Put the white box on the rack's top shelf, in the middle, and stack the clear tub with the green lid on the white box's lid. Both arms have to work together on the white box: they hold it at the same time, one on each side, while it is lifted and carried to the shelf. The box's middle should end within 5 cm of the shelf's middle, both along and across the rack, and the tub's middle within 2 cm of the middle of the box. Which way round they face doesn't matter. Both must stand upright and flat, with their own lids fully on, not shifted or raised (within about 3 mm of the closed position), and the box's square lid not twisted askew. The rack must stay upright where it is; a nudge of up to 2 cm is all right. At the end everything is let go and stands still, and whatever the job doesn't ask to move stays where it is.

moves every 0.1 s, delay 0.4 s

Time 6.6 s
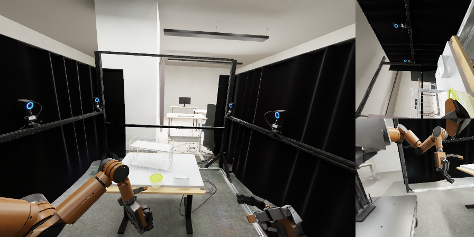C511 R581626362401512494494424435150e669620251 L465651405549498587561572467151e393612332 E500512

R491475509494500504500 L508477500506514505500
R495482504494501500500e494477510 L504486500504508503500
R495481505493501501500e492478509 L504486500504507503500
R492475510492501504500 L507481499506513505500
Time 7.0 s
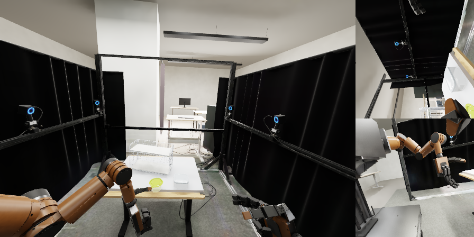C511 R577627364400504493501420441150e668623257 L469653404565496576547580463151e392611333 E500512

R490471513492501504500 L508477501507514505500
R489470515491501504500 L508476501507514504500
R489469518492502505500 L508475501507515503500
R494477510494501502500 L504485501504508502500
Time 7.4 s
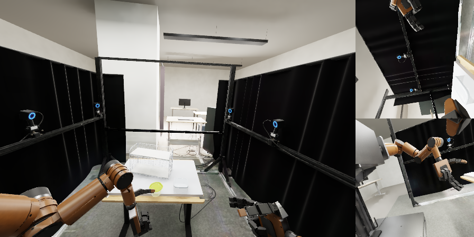C511 R574629367400499494504415448150e665626263 L472656403577495563536585462151e391610334 E500512

R493477510493501503500e484483516 L504484501505508502500
R488470519490502505500e477485530 L508478500507513502500
R485463524490502507500 L509475502507512502500
R487465521493502506500 L507479501505509501500
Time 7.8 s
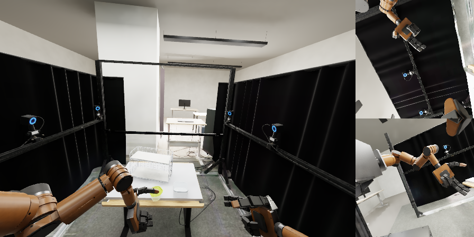C511 R570629374400492496509410457150e658631272 L476657404589494545523591465151e388609335 E500512

R490474517494501504500 L506482502504508501500
R494486509497500502500 L503492502502504501500
R499494503 L500497501
hold
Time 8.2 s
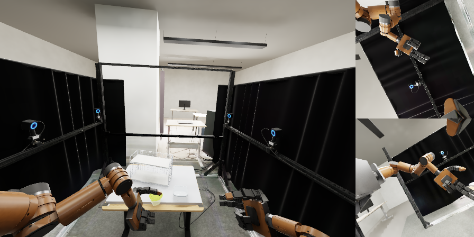C511 R566627382401484501515406471150e651634284 L479658404596493528515594471151e387610335 E500512

hold
hold
E500692
E500692
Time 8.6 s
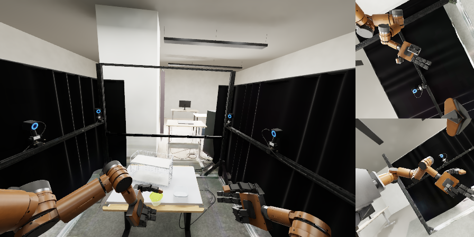C511 R564623385402482502517405475150e647633292 L480656404597493523513595473151e386608336 E500513

E500648
E500577
E500519
hold
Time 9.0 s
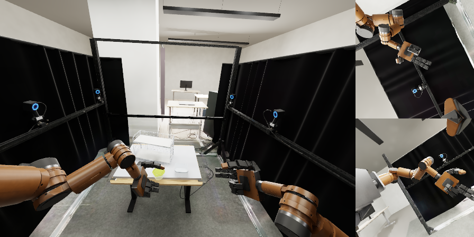C527 R565621382402482504517405474150e647631288 L482653402597493522513595472151e387606335 E500524

hold
B505500499
B510500498
B515500497
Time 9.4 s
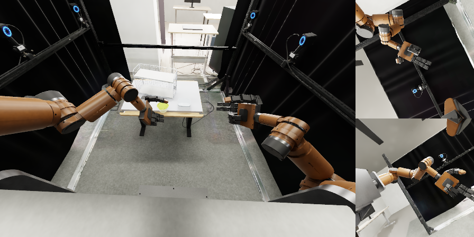C549 R567617378402482505516405474150e648627284 L484650400598493521512595472151e388602335 E500550

B519500497
B521500497
B521499497
B521499496
B521499496
B521499496
B522499496
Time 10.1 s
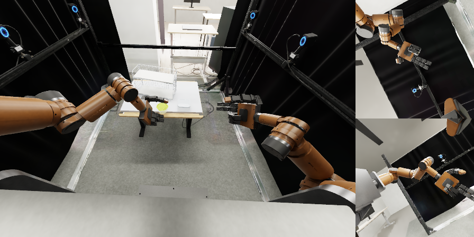C549 R567617378402482505516405474150e648627284 L484650400598493521512595472151e388602334 E500550

B522499496
B522499496
B522499496
B521499496
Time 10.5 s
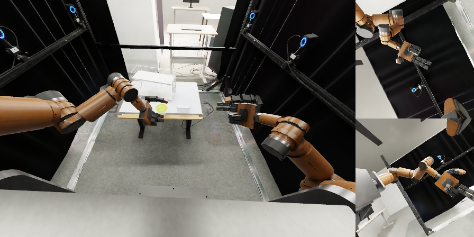C549 R567617378402482505516405474150e648627284 L484650400598493521512595472151e388602334 E500550

B521499496
B521498496
B521498496
B521498496
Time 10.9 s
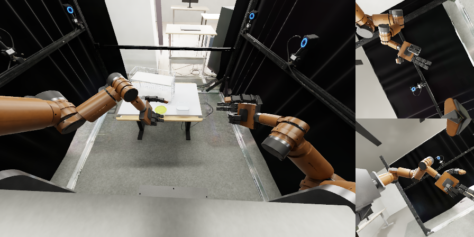C549 R567617378402482505516405474150e648627284 L484650400598493521512595472151e388602334 E500550

B522498496
B522498497
B522498497
B521498496
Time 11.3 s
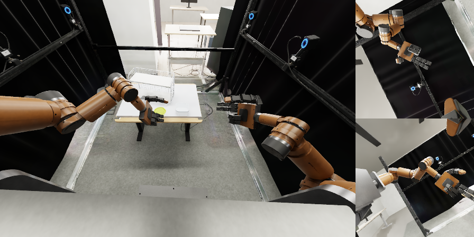C549 R567617378402482505516405474150e648627284 L484650400598493521512595472151e388602334 E500550

B521498496
B521498496
B521498496
B521498496
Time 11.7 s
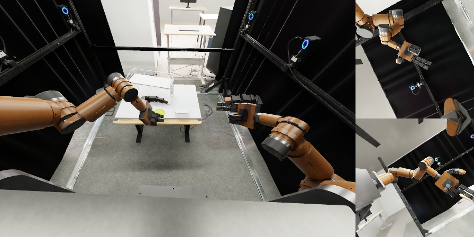C549 R567617378402482505516405474150e648627284 L484650400598493521512595472151e388602334 E500550

B522498496
B522498496
B522498496
B522497496
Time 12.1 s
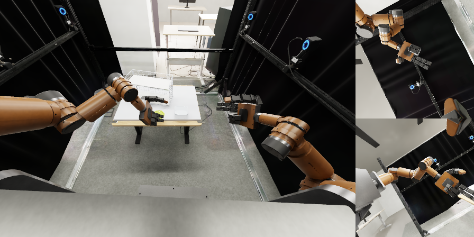C549 R567617378402482505516405474150e648627284 L484650400598493521512595472151e388602334 E500550

B521497496
B521497496
B521498496
B521498496
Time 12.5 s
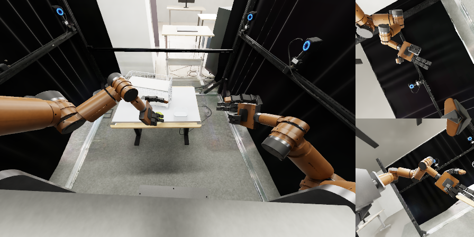C549 R567617378402482505516405474150e648627284 L484650400598493521512595472151e388602334 E500550

B521498496
B522498496
B522498496
B522498496
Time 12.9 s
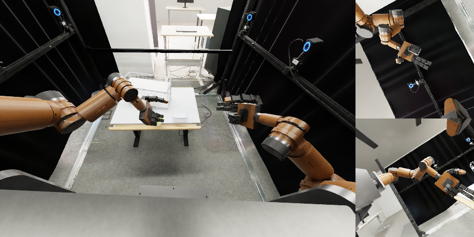C549 R567617378402482505516405474150e648627284 L484650400598493521512595472151e388602334 E500550

B522498496
B521498496
B521498496
B521498496
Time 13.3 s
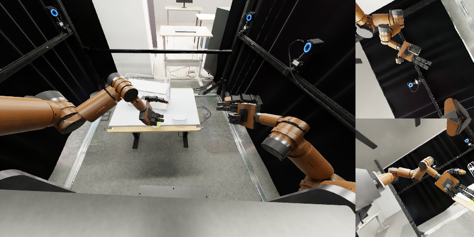C549 R567617378402482505516405474150e648627284 L484650400598493521512595472151e388602334 E500550

B521498496
B521498496
B522497496
B522497496
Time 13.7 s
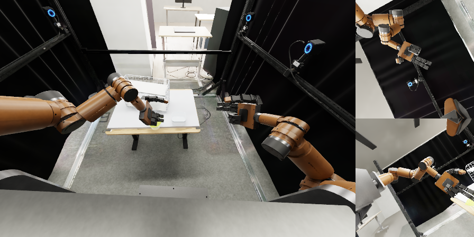C549 R567617378402482505516405474150e648627284 L484650400598493521512595472151e388602334 E500550

B522497496
B522498496
B521498496
B521498496
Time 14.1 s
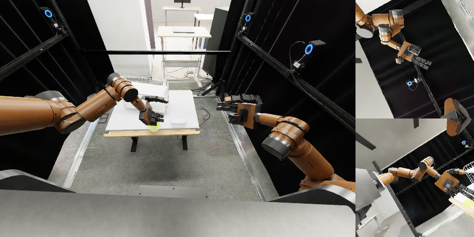C549 R567617378402482505516405474150e648627284 L484650400598493521512595472151e388602334 E500550

B521498496
B516498497
B512498498
B507498499
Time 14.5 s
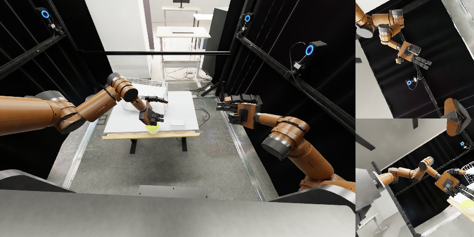C549 R567617378402482505516405474150e648627284 L484650400598493521512595472151e388602334 E500550

hold
hold
hold
hold
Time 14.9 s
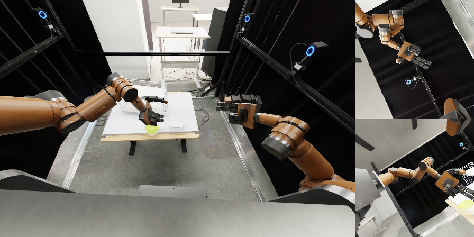C549 R567617378402482505516405474150e648627284 L484650400598493521512595472151e388602334 E500550

R496502500499499501500e499500500
R487510501497498501500e496499504
R475520503495496501500e492499510
R465529504492494502500e489498514
R460535505490494503500e486497518
R458539506489494504500e484496520
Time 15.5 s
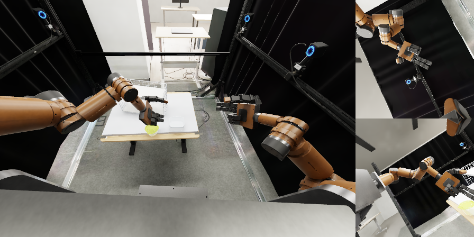C549 R566618379402481504518405476150e647627285 L484650400598493521512595472151e388602334 E500550

R457542508487495504500e481494523
R461541510486497504500e480492524
R466539512486499504500e479491524
R473535515487501504500e480490523
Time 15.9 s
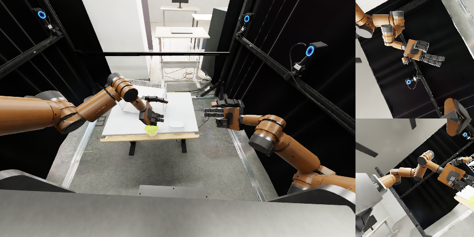C549 R550632381403476498524403490150e642626291 L484650400598493521512595472151e388602334 E500550

R479530519489503504500e481489521
R485525521490505504500e483489519
R491520521491505504500e485489517
R496515520493505503500e487490514
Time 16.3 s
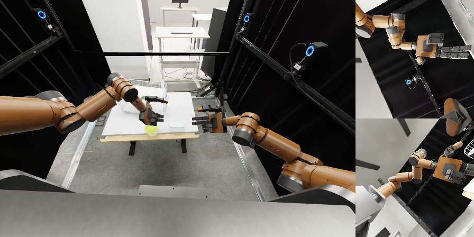C549 R534651386405469501531406512150e634623301 L484650400598493521512595472151e388602334 E500550

R498509516496504502500e490493509
R499505509498502501500e494496505
R500501503e498498502
hold
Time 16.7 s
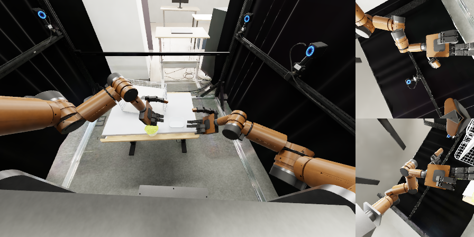C549 R529662395408463513539411523150e628619309 L484650400598493521512595472151e388602334 E500550

hold
hold
hold
L506513501502498499500e507507493
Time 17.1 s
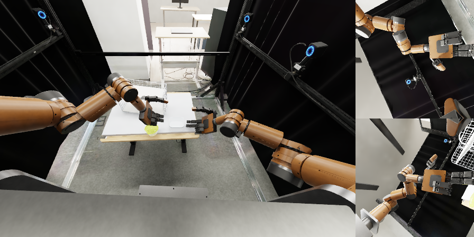C549 R528664399409462517541412525150e625617312 L484650400598493521512595472151e389603334 E500550

L515539500504496499500e520518479
L516544494502497500500e523518477
L508521493e512508489
L502503498
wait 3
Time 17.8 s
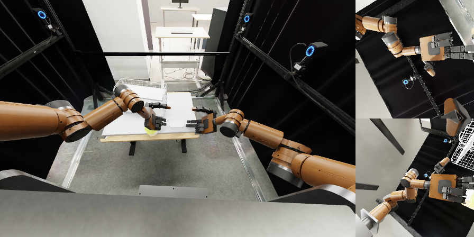C549 R528664399409462517541412525150e625617312 L488663399597492524514596476151e394608328 E500550

R496502500 L505502500
R492505500 L511505501
R493504500 L510504501500500501500
R494503500 L507504500
R493504500 L508503500
R491502500 L509502500
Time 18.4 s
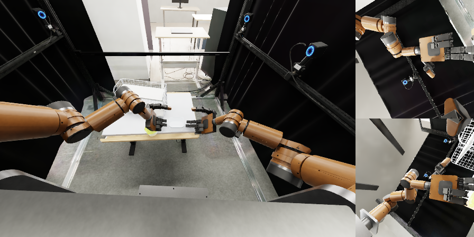C549 R527664399409462517541412525150e624617312 L490664399597492525514596476151e396608327 E500550

R490500500 L509500500
R490499500 L509499500
R491499499 L510499500
R493497499 L508497499
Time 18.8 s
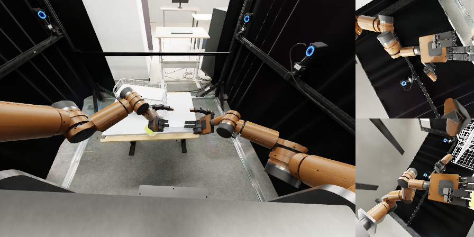C549 R524666399409462517541412525150e621617312 L494666399597493525513596476151e401606326 E500550

R494495499 L506495499
R496492500 L503492500
R498488500 L501488500
R499483499 L500484500
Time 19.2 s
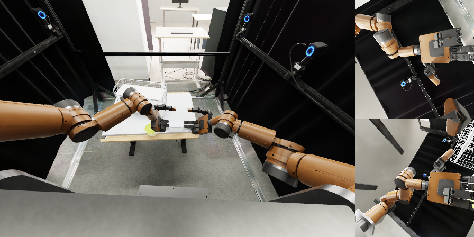C549 R521666399409463517541412525150e618616313 L497666400597493525513596476151e405605326 E500550

R499480499e508494507 L500480499
R497475499e507493508 L499475499
R497472498501500499500 L498471498501501500500
R496471496500501500500 L497471497501502500500
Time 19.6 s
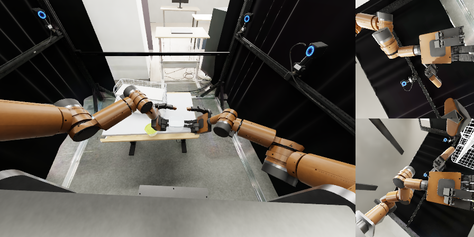C549 R520663399409463517541412525150e618615314 L498662399597493525513596476151e405604327 E500550

R495471495 L496472497
R494471495501501500500 L495472497500501500500
R493472494 L494472496
R491472492500502500500 L493472495500502499500
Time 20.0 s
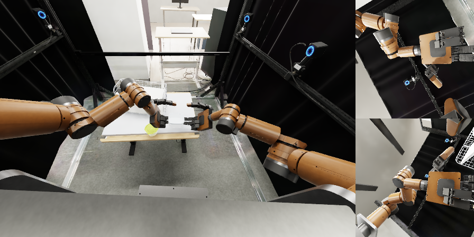C549 R519652398409463518540412524150e620614316 L497651398597493524513596476151e403602329 E500550

R491471492 L493472494
R490472491500501500500 L491473494500502500500
R490474491500502500500 L491474493500503500500
R488473489501502501500 L491474492501503500500
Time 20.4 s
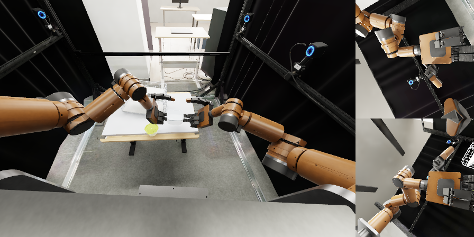C549 R516640396409463520541412523150e620612318 L495639396597493522512596476151e400600332 E500550

R488474488501502501500 L490475492
R487475488500502500500 L489475492500502500500
R486475488500502500500 L488475491500503500500
R486476487501502500500 L488477491500503500500
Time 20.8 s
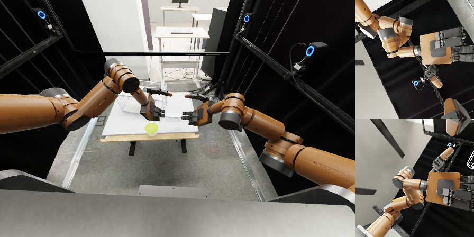C549 R512628392410463523542412522150e616610320 L491628393598493518512596475151e395598336 E500550

R486477486500502500500 L488477490500503500500
R486479487500502500500e487488506 L489480491500503500500
R488482489501502501500e490488506 L490484493501502500500
R491487492 L492487494501502500500
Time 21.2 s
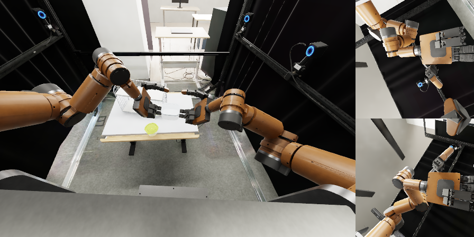C549 R507618387411463527543412520150e610607321 L486618389599493515511596475151e391595339 E500550

R493490493500501500500 L494490495e488490507
R495493495 L496493497e489490506
R496495497 L497495498
R498498499 L499498499
